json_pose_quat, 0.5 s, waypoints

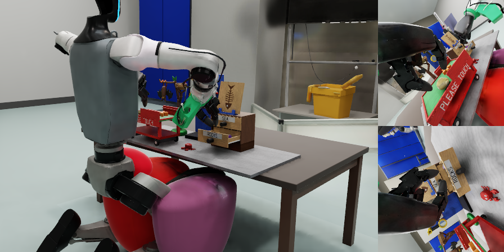R 335 -118 114, 63 -34 -70, 19 94 -28, 18, tips 5 73 131, 3 101 124, -42 41 60. L 245 192 158, 49 7 -87, -15 99 0, 51, tips 1 -54 132, -3 -115 128, -42 -40 59. Camera -521 -933 352, 66 72 -20, 74 -67 0
{"right": {"position": [0.335, -0.118, 0.114], "rotation": [0.350, 0.042, 0.921, -0.167], "gripper": 0.018, "thumb": [0.005, 0.073, 0.131], "index": [0.003, 0.101, 0.124], "middle": [-0.042, 0.041, 0.060]}, "left": {"position": [0.245, 0.192, 0.158], "rotation": [0.258, -0.071, 0.963, 0.019], "gripper": 0.051, "thumb": [0.001, -0.054, 0.132], "index": [-0.003, -0.115, 0.128], "middle": [-0.042, -0.040, 0.059]}}

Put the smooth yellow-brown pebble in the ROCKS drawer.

{"right": {"position": [0.336, -0.117, 0.118], "rotation": [0.355, 0.043, 0.919, -0.165], "gripper": 0.025}, "left": {"position": [0.264, 0.194, 0.124], "rotation": [0.261, -0.083, 0.962, 0.020], "gripper": 0.057, "thumb": [0.001, -0.055, 0.132]}}
